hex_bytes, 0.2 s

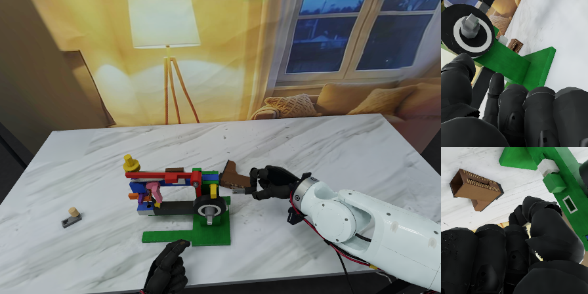R 79 539 386, -87 50 3, -3 -1 -100, 10, tips 22 -135 196, 28 -138 192, -1 -111 118, 8 -116 107, 22 -114 97. L -95 585 253, 51 -45 73, 8 88 47, 29, tips -14 137 198, -4 163 191, -10 125 107, -2 127 93, 8 125 80. Camera 704, -1 70 72, 100 2 0

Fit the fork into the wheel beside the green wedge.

7CD81387584482A89EFFF800800800800800800800800800800800800800800800800800800800800800A7F800800800800800800800800800800800800800800800
